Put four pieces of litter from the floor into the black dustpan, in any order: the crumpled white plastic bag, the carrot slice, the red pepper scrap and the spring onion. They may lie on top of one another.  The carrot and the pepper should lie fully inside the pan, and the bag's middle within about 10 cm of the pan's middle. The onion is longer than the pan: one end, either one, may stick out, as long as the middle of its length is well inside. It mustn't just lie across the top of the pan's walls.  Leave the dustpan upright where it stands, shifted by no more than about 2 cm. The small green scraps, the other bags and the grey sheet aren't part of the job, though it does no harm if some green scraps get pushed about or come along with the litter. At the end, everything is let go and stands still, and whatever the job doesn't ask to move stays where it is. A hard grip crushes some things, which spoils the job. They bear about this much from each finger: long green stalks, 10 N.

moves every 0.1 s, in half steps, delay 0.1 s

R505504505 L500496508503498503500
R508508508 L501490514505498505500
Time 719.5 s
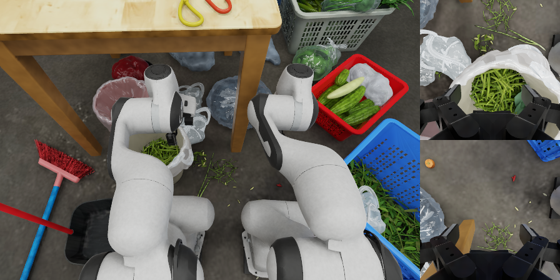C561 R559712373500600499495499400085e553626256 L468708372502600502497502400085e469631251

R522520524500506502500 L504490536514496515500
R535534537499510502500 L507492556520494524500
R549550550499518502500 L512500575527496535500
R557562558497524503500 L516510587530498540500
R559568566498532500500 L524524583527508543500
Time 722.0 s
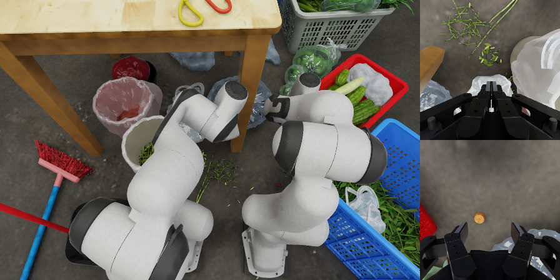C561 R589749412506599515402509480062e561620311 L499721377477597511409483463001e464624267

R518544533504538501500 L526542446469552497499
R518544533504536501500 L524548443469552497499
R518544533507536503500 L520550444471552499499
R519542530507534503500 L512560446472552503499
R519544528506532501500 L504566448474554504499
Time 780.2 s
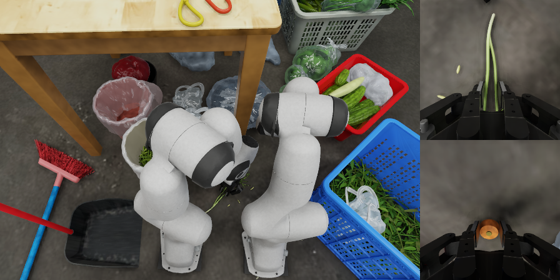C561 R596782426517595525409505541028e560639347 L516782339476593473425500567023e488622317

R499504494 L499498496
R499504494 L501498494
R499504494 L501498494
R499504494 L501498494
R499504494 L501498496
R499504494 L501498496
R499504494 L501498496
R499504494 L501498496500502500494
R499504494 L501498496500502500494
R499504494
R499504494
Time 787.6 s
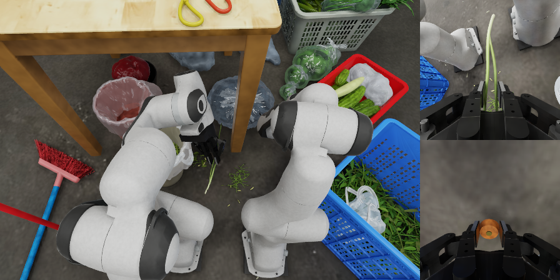C561 R587773409506599516402509482028e563627329 L504714347527583452412542523019e459624268

R489472480500492502490 L492484529492490494500
R491472480500492502490 L494486528493490496500
R492472481500492502490 L496488526493492497500
R494472483 L497494523494496499500
R494472485 L498498519494496501500
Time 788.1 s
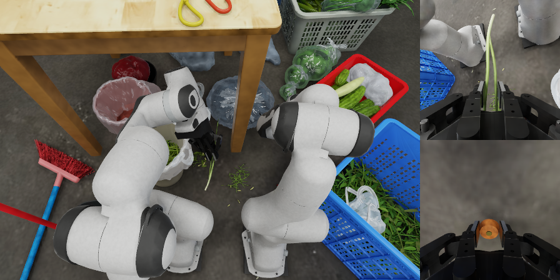C561 R586773408505599515403508477028e564626328 L503712350534581453414547519019e457624268

R495472487 L498500517494498501500
R495474487 L500502516494498501500
R495474489 L498502517494498501500
R497476488 L499502515495498503500
R498480492 L498502511
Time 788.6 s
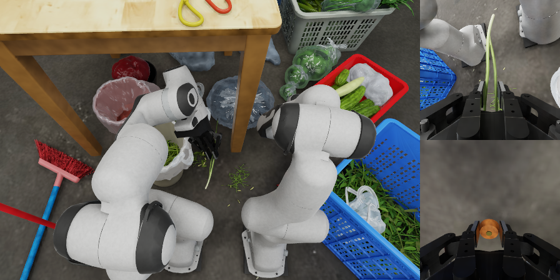C561 R586771407504599515403508476028e564625326 L503711351535581452414548518019e457623270

R499488494 L499500506
R498496499
hold
R500506502 L495498497
R501506504 L495500495
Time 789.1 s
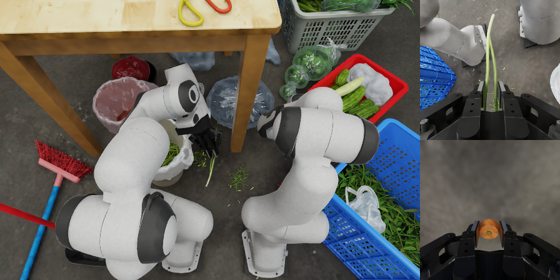C561 R585768406504599516403508476028e563624323 L503711352534580450413547516019e457622273

R501506504 L495500495
R501506504 L495500497
R501506504 L497500497
R501506504 L497500497
R501506504 L499500496
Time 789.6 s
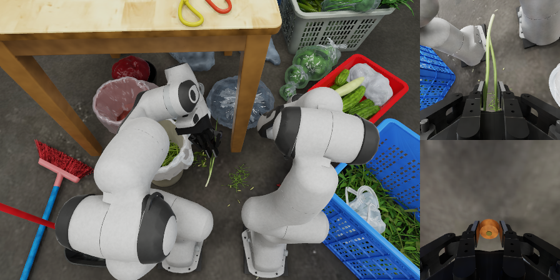C561 R585768406504599516403508476028e563624323 L503711352533580450413546516019e457622273

R501506506 L499502496
R501504506 L499502496
R502502508 L499504496
R502500508 L501504496
R502500508 L501504498
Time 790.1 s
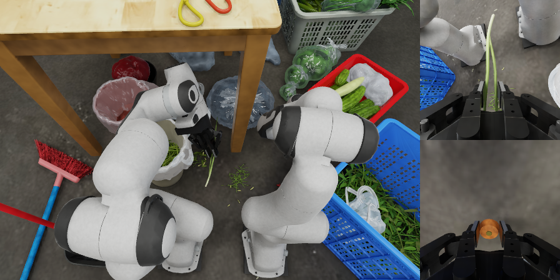C561 R585769405504599515403507476028e563624323 L502711352533580451413546517019e457622272

R501500504
hold
hold
R493498487500488500490 L489484525499488488500
R486498475498476499490 L478466546499476478500
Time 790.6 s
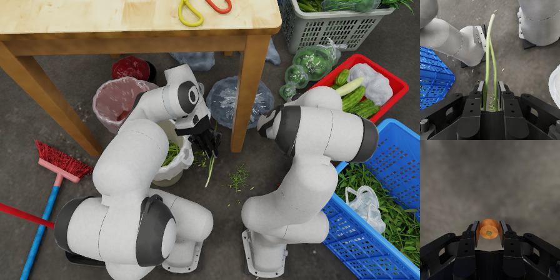C561 R585769406504599515403508475028e563624324 L502711352534580451413546516019e457623272

R485498473498476500490 L480466546499476478500
R483496461496472501490 L466460555500470473500
R482492451496466501490 L456460558502468473500
R485488452496470501490 L461464550502474475500
R481484447496466501490 L445468546505474476500e488502501
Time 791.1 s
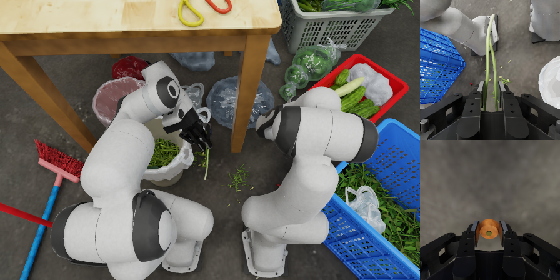C561 R583771403501599514409507460028e563624323 L496707359550576458417556501019e455623272

R478482442494462501490 L433472538506474480500e486506493
R478482443495464503490 L436476532506478482500
R477482440495460503490 L424480524509476488500
R477482438497458503490 L414484518513476493500
R478482442497462503490 L419488513513480495500
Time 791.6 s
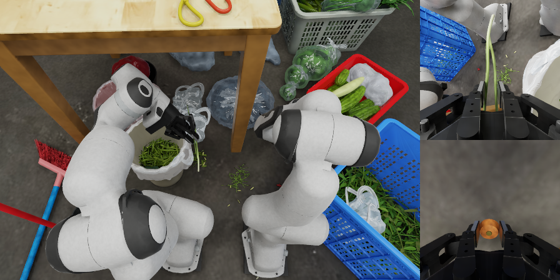C561 R579771397497599511419504441028e562623320 L484704364564571470424564488019e453624269

R477482438497460503490 L411490507514480499500e495518460
R475484436497458503490 L408492501513478501500e494520456
R477484440497462503490 L416494501513480501500
R477484440497462505490 L413494498511476504500
R477486438499460504490 L410494494510474506500
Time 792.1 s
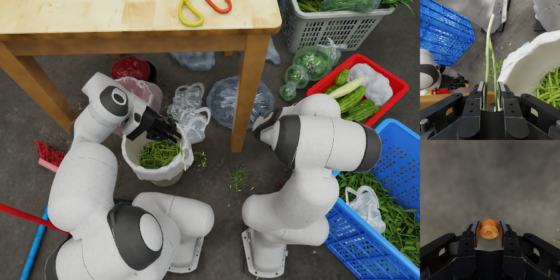C561 R576771391493599508434502425028e561621316 L470703364568571481427565481019e452627263

R478486442499462504490 L419496495508476506500
R476486440499460504490 L415496487506472509500e514522454
R471488439499458504490 L411496482504468509500e517524451
R473488445501462504490 L422496482504470509500
R470490441501460506490 L421494471502466510500
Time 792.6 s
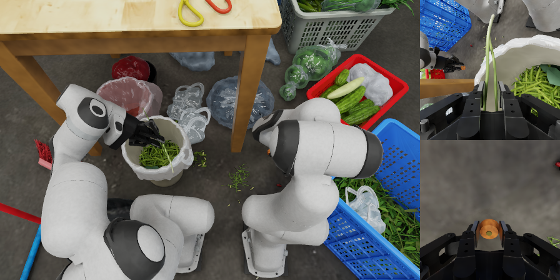C561 R573771383489599505456499410028e559620312 L454703360568574495429564471019e455631255

R469490439501458506490 L419494464499464513500
R474490442501462506490 L430496465497466513500
R476492442501462506490 L434496454493462514500
R476496442502462508490 L439496442487458515500
R476502442502460508490 L445498431483454516500
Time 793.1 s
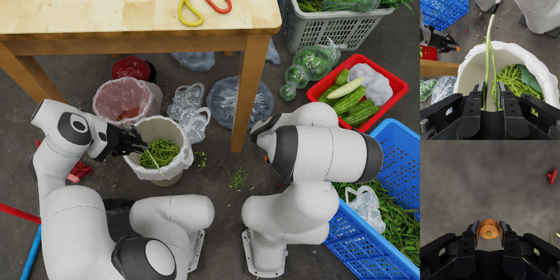C561 R568772376485599502478499402028e558619309 L440702353562578507433558454019e462635247

R476506442502462508490 L451496423479452517500
R477514448502466508490 L461500421477452516500
R481520455502472508490 L469502421477450516500
R485526464501478506490 L474510424475450514500
R492534473500484502490 L479516427475450514500
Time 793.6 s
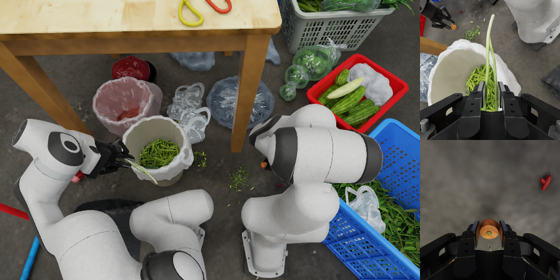C561 R564775369480598500499499400028e558619309 L431702340552584514446545429019e476639242

R497536480500490500490 L479524429476450512500
R503536485500494498490 L482530432476450512500
R504530489 L481538437477448507500
R505522495 L480546441479446507500
R504514499 L475556448481446505500
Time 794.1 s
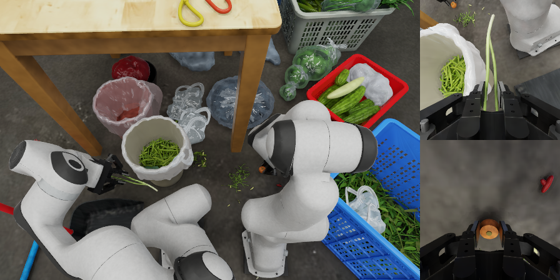C561 R563780366479598499503499400028e558621314 L427707327543589516470531410019e490643241

R504508501 L471564454481446505500
R502506500501498498522 L470574460482444502500e546494530
R502504500501498498522 L468582462484444500500e533486533
R501502498502498500522 L467588465485446495500
R501502498500498500514 L465592465486448493500
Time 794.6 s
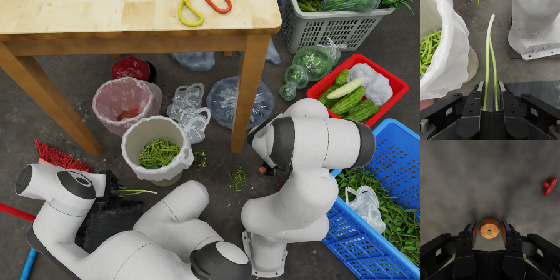C561 R564781366479598499503500400035e558621317 L423717319536591519499520402019e500644244

R501490498500500500506 L464596468486450491500
R501478498 L462600468486450491500
R502474500 L467584473486460491500
R509444502 L469586472486464491500
R515418503498506499500 L469588472486466491500
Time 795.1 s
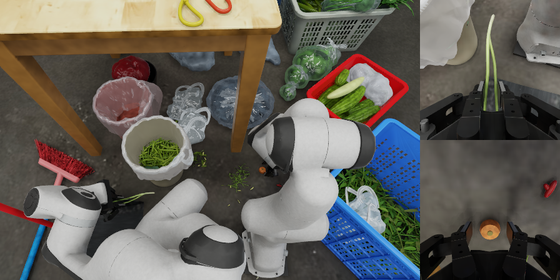C561 R564781367480598499505500400050e558621315 L418734315534591525532514406019e499638251

R519396502498508500500 L468596470486464491500
R535390500496512499500 L472594470488470491500
R547390499495514497500 L475588471488474493500
R558396501493516496500 L478580474488478493500e413454547
R546424495495512495500 L481556482490484494500e430468535
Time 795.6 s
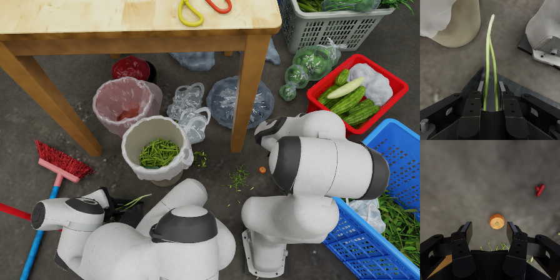C561 R569767371481598498502498400050e557618300 L414749312534590527549508413019e489630258

R549430499492514494500 L482556486493488496500
R555432497490514494500 L480560486493490497500
R564424501488516493500 L480570486493488497500
R558434501490514492500 L485562487493490497500
R562432502490514492500 L489566486493494497500
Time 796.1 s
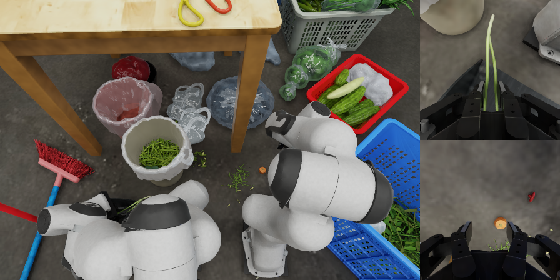C561 R577756374483598498496497400050e556618292 L413758311533590528555505417019e479626261

R564430499488516493500 L488570484
R570424500488516491500 L486576485
R561434496490514492500 L487564480
R562432494489516490500 L486558477492502500500
R566428491489518490500 L483552473492502502500
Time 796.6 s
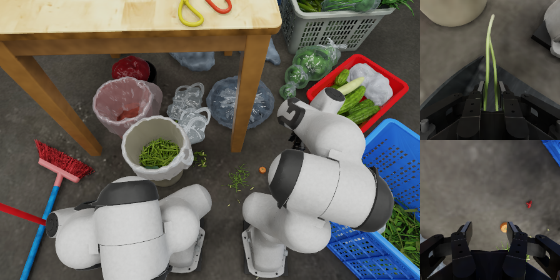C561 R588744379486599496489494401050e555618290 L413769313535589529559504419019e463623270

R572422491487518489500 L479552474493502504500
R563430489489516490500 L477542473493504504500
R565428489489516490500 L474526469491506506500
R566426484489518490500 L470512468489506507500
R572418485489520490500 L469504472492504508500
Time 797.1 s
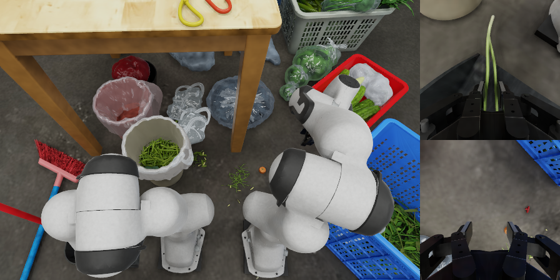C561 R598734381488599495481493402050e555618289 L415777313537588529559502420019e452621281

R564430483491518490500 L470502476496502507500
R563426479491518490500 L473500480497502507500
R564422475491520490500 L477500483497502507500
R567414472491522490500 L487500489
R557426470493518489500 L495500495
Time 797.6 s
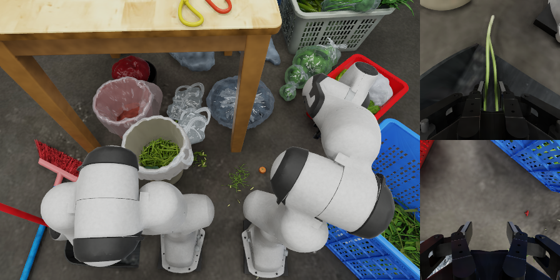C561 R608722383491599495473493404050e556618289 L411777310534590527559502419019e451621285

R555422464494518491500e479502482
R556420458494520491500e477502479
R559410455496522491500
R548422460496520491500
R545418456496520491500
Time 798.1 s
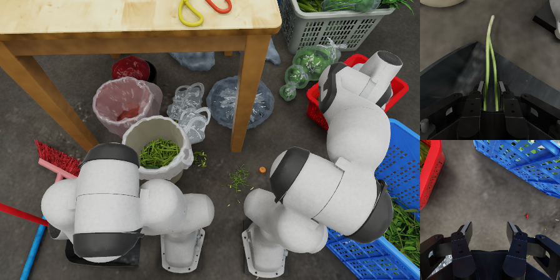C561 R617711382493600497466495406050e555618288 L411777309534591526558501418019e451621286

R544416453496520491500 L502500501
R549410447496522491500 L505500503
R543422449496520493500 L505500503
R547420448496522493500 L505500503e497500505
R549418447494522493500 L503500503e497500505
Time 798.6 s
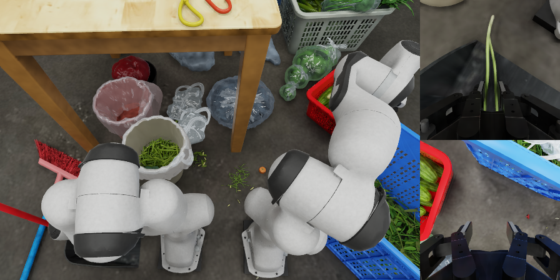C561 R625697379495600501457499410050e553618286 L411777309533591526558502419019e452621286

R553412446494524493500
R544428451494520493500
R545430454492520494500
R541436455491520496500
R539440458491520496500
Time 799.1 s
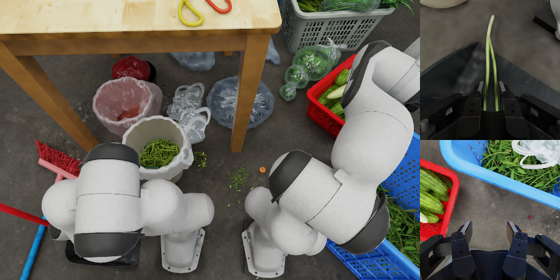C561 R633685376497600504450502413050e553618285 L411777309533590527558502419019e452621286

R540446462491518496500
R533460465491516496500
R530468468489514496500
R528472469489514496500
R526474469487514497500
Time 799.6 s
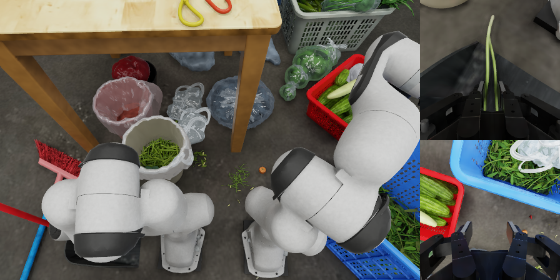C561 R637677375499600505446504416050e554618286 L411777309533590527559502419019e452621286

R525474467489514496500
R525474467489514496500
R525474465489514496500
R525472465489514498500 Le497500513
R521476466489512498500 Le497500513
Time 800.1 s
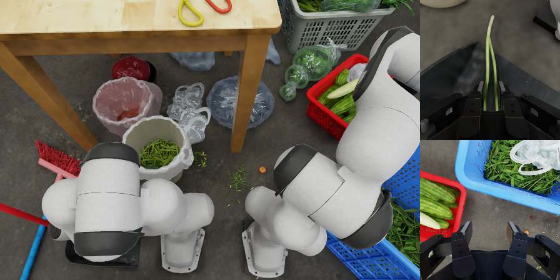C561 R640675375499600505444503417050e556618288 L411777309533590526558502419019e452620287

R517482467489512498500
R513486468489510498500
R511488467489510498500
R509488467489510498500
R509488467489510498500
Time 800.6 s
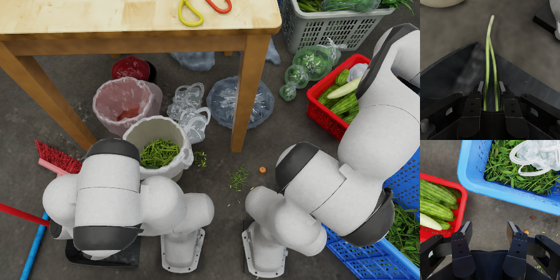C561 R641673375499600504443503418050e556618289 L411777309534591525558501419019e451620288

R508490471491508498500
R504492483495506497500
R502496491
hold
R496500499
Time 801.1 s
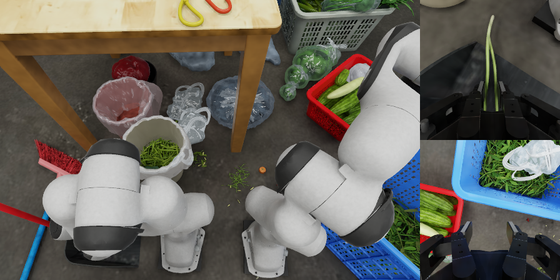C561 R643672371500600500440500420050e556618289 L411777309534591526558501419019e451620288

R496502499
R496500501
R496500499
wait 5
R498502499
R498504499
R498504499
R498504500
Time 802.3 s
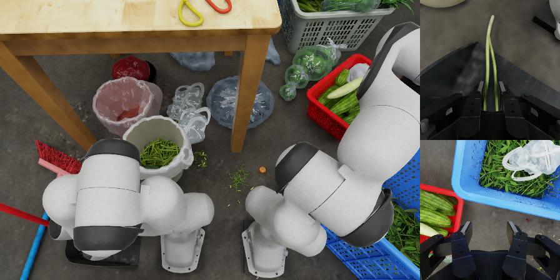C561 R642672371500600500440500420050e556618288 L411777309534591526558502419019e452620288

hold
hold
L500500500500500500517
L500502500500500498517
L500502500500500498514
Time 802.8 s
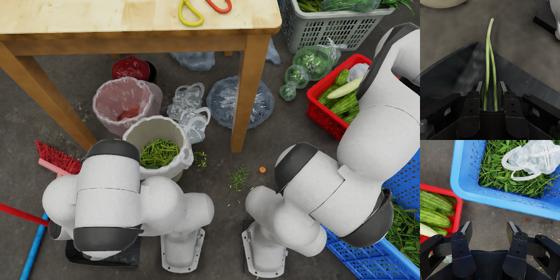C561 R642672371500600500440500420050e556618288 L411777309534590526558502419022e452620288

L500502498498502500506e498500509
L501502494e500500508
L500502492
L500502490
L500502490
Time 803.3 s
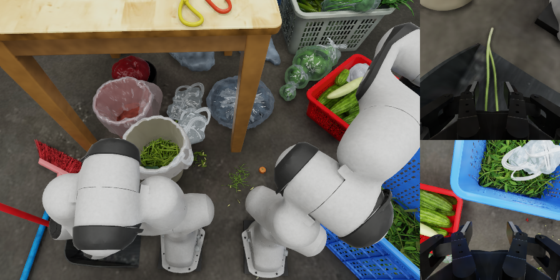C561 R642672371500600500440500420050e556618288 L411777311534590527558503419036e451620289

L501502494
L499500496
hold
hold
hold
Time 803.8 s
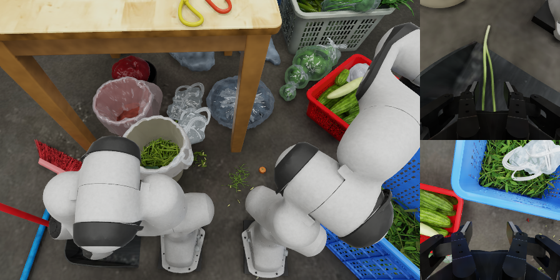C561 R642672371500600500440500420050e556618288 L411777309534591525557501418036e451620290

hold
L499500504
L499500504
L499500504
L499500504
L499500504
L499500504
L501500504
L501500504
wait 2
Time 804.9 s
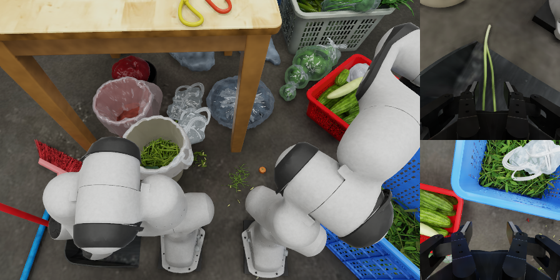C561 R642672371500600500440500420050e556618288 L411777309534591526558502418036e451620289

hold
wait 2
L502498500
L502494500
L502482500
L500470500
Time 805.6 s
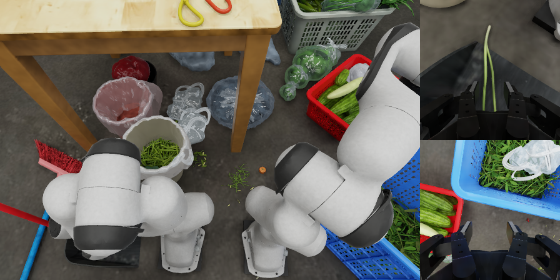C561 R642672371500600500440500420050e556618288 L411777309534591524557501418036e453620287

L501440504
L504414509506500501500
L507376521505506503500
L509350529502510508500
L515332536498516511500
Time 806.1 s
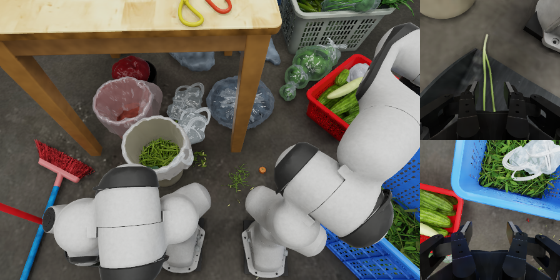C561 R642672371500600500440500420050e556618288 L411766310535591521554499416036e466622273

L519326537495520514500
L527328535491524514500
L532332531489526513500
L544338531486528511500
L555342532486530510500
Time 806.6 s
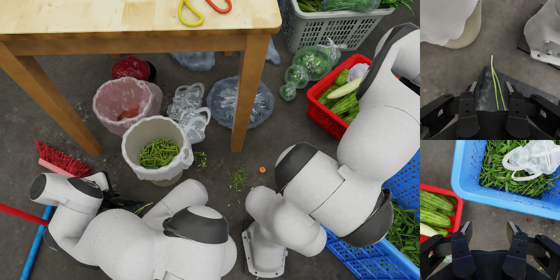C561 R642672371500600500440500420050e556618288 L414736319530594514542500409036e493632256

L571358541489530505500
L585370548490530502500
L593400544494526499500
L594422540495522497500
L576450525497516495500e497524472
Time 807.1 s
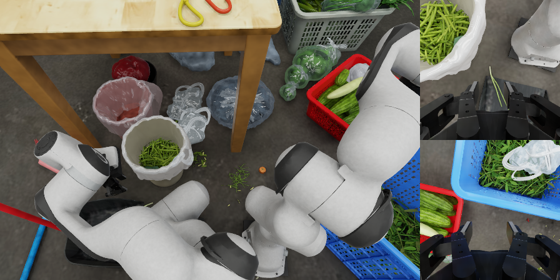C561 R642672371500600500440500420050e556618288 L424715326525597504526497404036e500640248

L579464522496514493500e496522474
L586470525496514493500
L598472530494514493500
L579478522495510495500
L583486521495510495500
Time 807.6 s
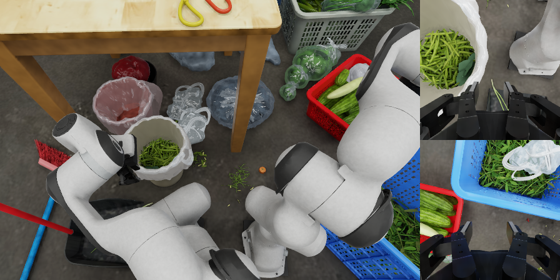C561 R642672371500600500440500420050e556618288 L438707333525597500517496402036e500645242

L589494522494510493500
L601498528492510492500
L608500532490510492500
L609502534486510493500
L606504532486510493500
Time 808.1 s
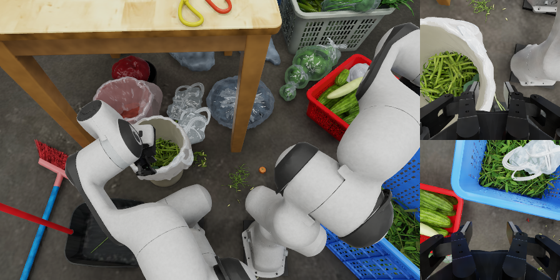C561 R642672371500600500440500420050e556618288 L452706340527596497512494401036e498647240

L605508535484510493500
L601510536482510494500
L600514540480510494500
L597518545480512494526
L596520549480514494526
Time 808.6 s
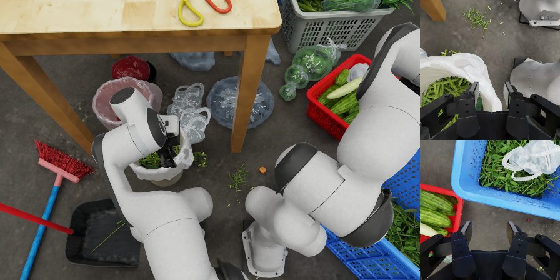C561 R642672371500600500440500420050e556618288 L469708346527596490507487401038e493644241

L594520552480514492522
L594526550480516492514
L595534547482518494505
L595538543484518493500
L593548538488520493500
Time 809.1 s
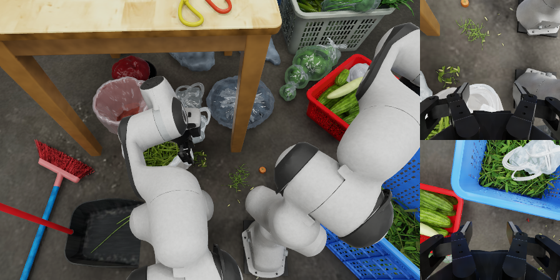C561 R642672371500600500440500420050e556618288 L485713353526595481499480402062e488635249

L589556530492524494500
L588562524496524493500
L586570517501528494500
L582578509504530493500
L579584502506532492500
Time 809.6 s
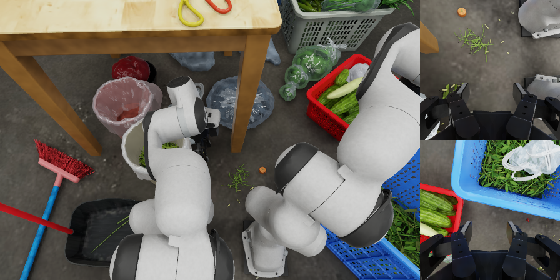C561 R642672371500600500440500420050e556618288 L497722359524595478489480403062e484629257

L575586497508532492500
L575586495510532491500
L574586493511532493500
L579584494511532493500
L581580493511530495500
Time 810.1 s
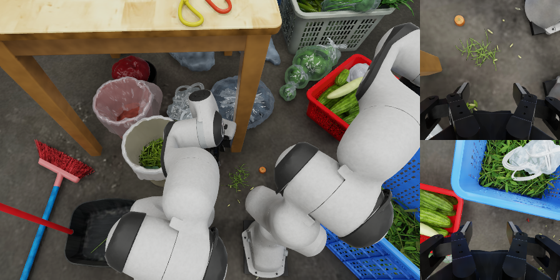C561 R642672371500600500440500420050e556618288 L510735360521596482473488404062e481626262

L585578494511530495500
L590572497509526496500
L595566500509524494500
L597562504507522494500
L603556509505518495500
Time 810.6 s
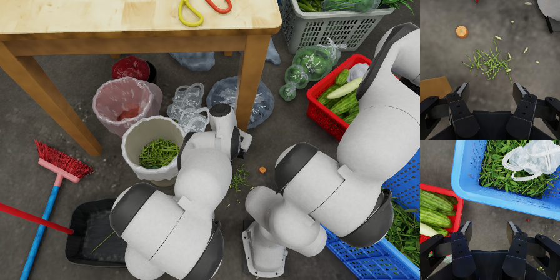C561 R642672371500600500440500420050e556618288 L525748361518598492459500409062e481622272

L610550513503516493500
L615548516501512494500
L617550516498506492500
L613556516497504495500
L605558516497504495500
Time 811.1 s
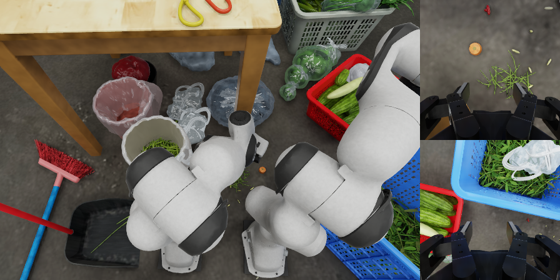C561 R642672371500600500440500420050e556618288 L539753364518598499452508413062e484619285

L581548512493502496500
L570550508490500494500
L557550507490500494500
L553550506493500496500
L544540502491500496500
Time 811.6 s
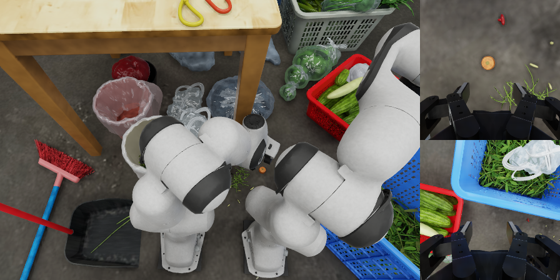C561 R642672371500600500440500420050e556618288 L552760367518598501451510413062e486619304

L536538498491500496500
L529536499491500496500
L523536501493500496500
L520536499491500496500
L521534495491500496500
